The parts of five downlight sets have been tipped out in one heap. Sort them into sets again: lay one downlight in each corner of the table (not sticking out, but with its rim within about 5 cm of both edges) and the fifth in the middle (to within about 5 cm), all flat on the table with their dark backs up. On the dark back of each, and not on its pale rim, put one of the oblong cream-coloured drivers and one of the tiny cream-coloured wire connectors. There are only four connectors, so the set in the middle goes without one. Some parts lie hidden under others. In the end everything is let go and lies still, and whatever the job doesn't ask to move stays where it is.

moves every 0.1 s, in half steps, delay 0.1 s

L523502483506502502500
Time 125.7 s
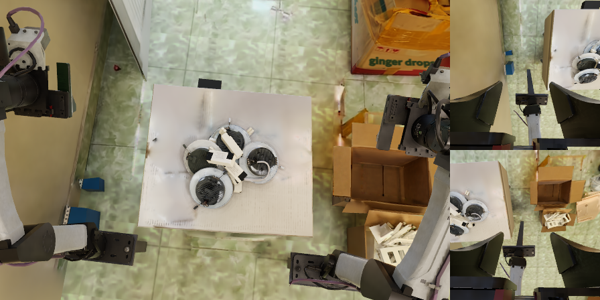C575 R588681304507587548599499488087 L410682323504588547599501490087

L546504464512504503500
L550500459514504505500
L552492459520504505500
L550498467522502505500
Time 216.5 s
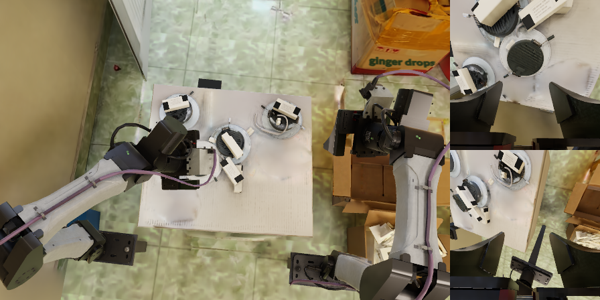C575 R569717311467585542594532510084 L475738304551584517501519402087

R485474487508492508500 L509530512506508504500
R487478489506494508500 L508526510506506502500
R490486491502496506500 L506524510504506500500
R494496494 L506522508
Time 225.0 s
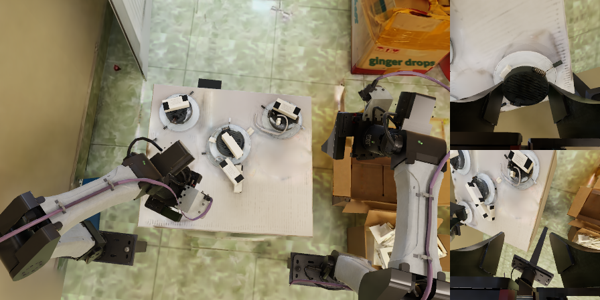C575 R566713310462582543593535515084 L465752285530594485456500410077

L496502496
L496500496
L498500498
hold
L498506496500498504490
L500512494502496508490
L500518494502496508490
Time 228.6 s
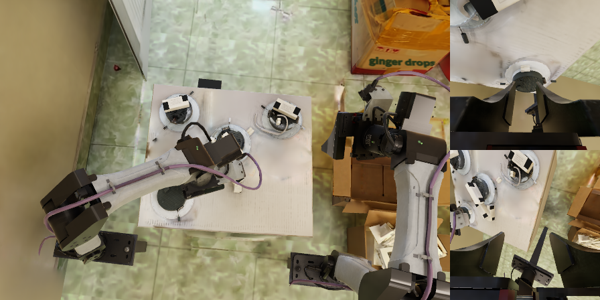C575 R566713310462582543593535515084 L476746289500600498528498404037

L500512510508492506500
L498514508506494504500
L492520506504496506500
L490518504502496506500
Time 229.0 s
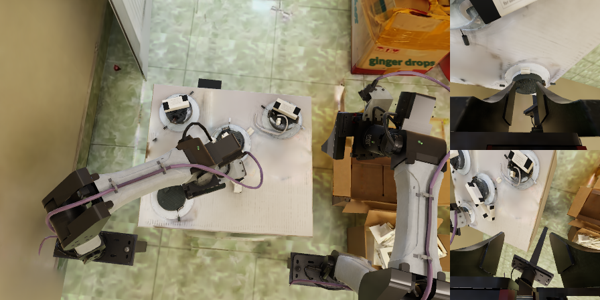C575 R566713310462582543593535515084 L476747289501600498529498404037

L492514502502496506500
L494508504504496506500
L494506504504496506500
L492506504504496506500
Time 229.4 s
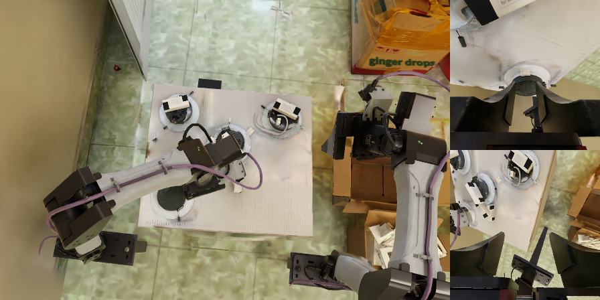C575 R566713310462582543593535515084 L476748289501600498529498404037

L492506504504496506500
L492506504504496506500
L492504504504496506500
L492504504504496506500
L492504504502496506500
L492504502502498506500
L492504502502498506500
L492502504504496504500
L492502504504496504500
L492502504504498504500
L494500504504498504500
L494500504504496504500
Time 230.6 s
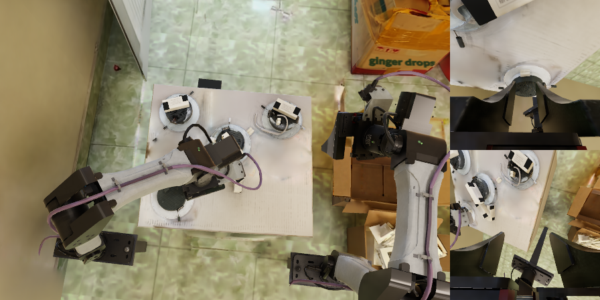C575 R566713310462582543593535515084 L476749289500600498529498404037

L494500504504496504500
L494500504504498504500
L494500504504498504500
L494500504504498504500
L494500504504496504500
L494500504504496504500
L496500504
L496500504
L496500504
L498508504504490504500
L498514504504484504500
L500524502504482504500
L498528502502482504500
L498522504502488504500
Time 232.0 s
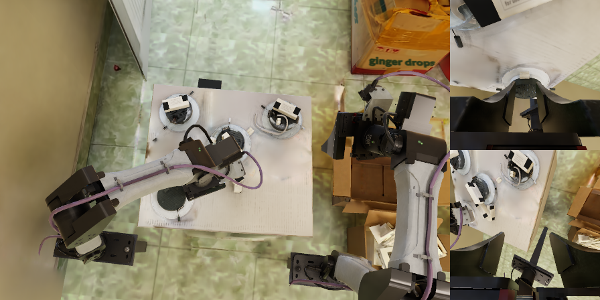C575 R566713310462582543593535515084 L476751289500600498536498407037

L500518506504492502500
L500518506504494502500
L498516506504496502500
L496518506
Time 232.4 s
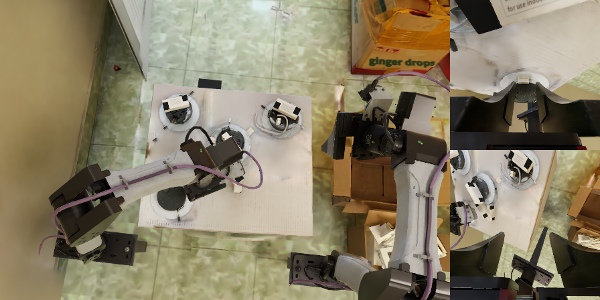C575 R566713310462582543593535515084 L476753288500600498538498407037

L496518506504502502500
L496514506
L496514508
L498512508502504502500
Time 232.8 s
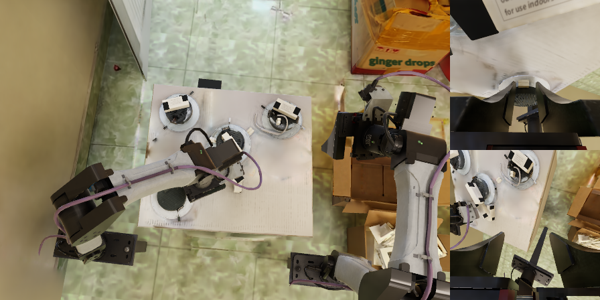C575 R566713310462582543593535515084 L476756288500600498538498407037

L496510508502504504500
L496506508502504504500
L496504506502504504500
L496502508504504502500
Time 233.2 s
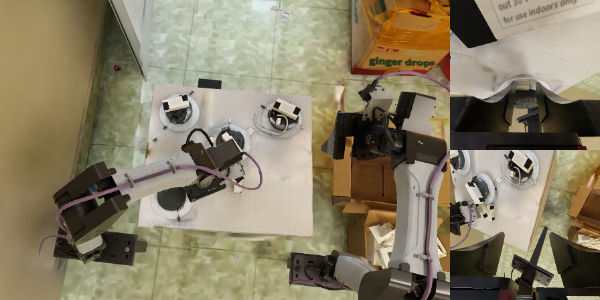C575 R566713310462582543593535515084 L476757288499600498538498407037

L496502508504504502500
L496502508504504502500
L494502506502504502500
L494500506502504504500
